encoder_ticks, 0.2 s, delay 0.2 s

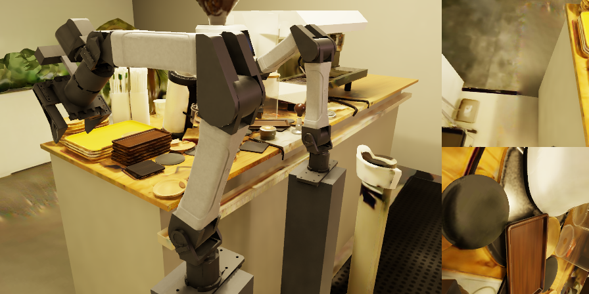R joints -17 94 61 -23 24 -56, 327 -511 95, 36 -53 -77, 40 -65 64, 39. L joints 1 72 72 -40 1 1, 341 311 233, 77 0 -64, 0 -100 0, 74. Camera -338 736 481, 53 -77 -36, -82 -57 0
1856,3122,2738,1782,2321,1412,39,2061,2864,2868,1593,2058,2056,74

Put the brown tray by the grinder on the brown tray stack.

1847,3132,2754,1773,2316,1400,39,2061,2864,2868,1593,2058,2056,74
